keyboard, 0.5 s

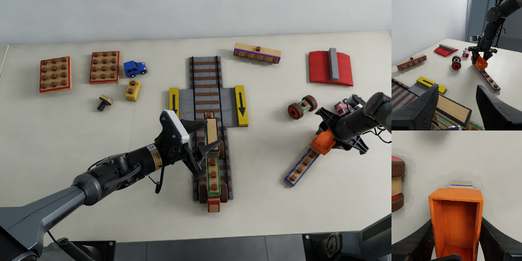R 384 785 353, -15 98 13, 71 20 -68, 54. L 27 617 287, 83 25 49, 50 1 -86, 55. Camera 827, 0 90 43, 100 0 0

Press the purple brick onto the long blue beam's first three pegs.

R> d2 r3 w5 i2 q1 z22
